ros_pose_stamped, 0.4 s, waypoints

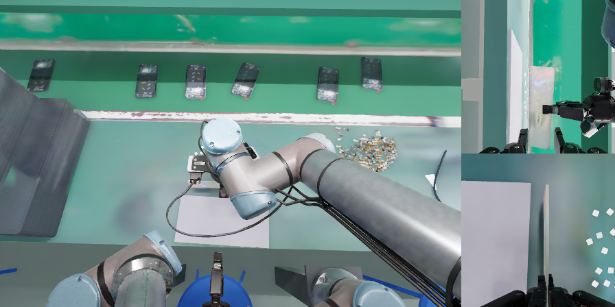R 306 17 70, -2 0 -100, 100 0 -2, 3. L 97 30 45, 100 0 1, -1 0 100, 32. Camera 104 -7 765, 40 1 -92, 2 -100 0
right_pose: {position: {x: 0.3060, y: 0.0169, z: 0.0699}, orientation: {x: -0.707, y: -0.707, z: 0.008, w: 0.007}}
right_gripper: {position: 0.0033}
left_pose: {position: {x: 0.0974, y: 0.0300, z: 0.0448}, orientation: {x: 0.499, y: 0.497, z: 0.503, w: 0.501}}
left_gripper: {position: 0.0323}

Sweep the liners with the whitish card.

right_pose: {position: {x: 0.3073, y: 0.0219, z: 0.0572}, orientation: {x: -0.707, y: -0.707, z: 0.007, w: 0.007}}
right_gripper: {position: 0.0175}
left_pose: {position: {x: 0.0656, y: 0.0232, z: 0.0048}, orientation: {x: 0.498, y: 0.499, z: 0.502, w: 0.502}}
